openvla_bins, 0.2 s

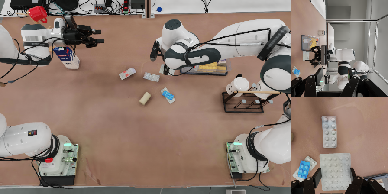R 134 -170 1067, 5 39 92, 26 -89 37, 67. L -221 -299 863, 100 -3 -1, -2 -36 -93, 61. Camera 1038, -2 -36 -93

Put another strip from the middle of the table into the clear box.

147 118 128 126 126 122 75 128 128 128 128 128 128 173
